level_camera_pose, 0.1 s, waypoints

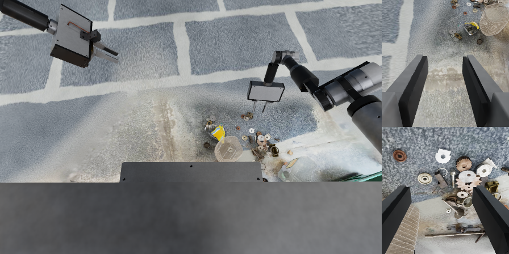R 360 872 437, 2 92 -39, 99 -8 -14, 44. L -257 476 439, 65 75 10, 16 0 -99, 24. Base. Camera 1034, 0 93 36, 100 0 0
R590718359502592461599492486044 L436619360565575510516500401024 B500500500

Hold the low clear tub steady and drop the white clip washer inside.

R590719359502592462599492486043 L436620360565575509513500401024
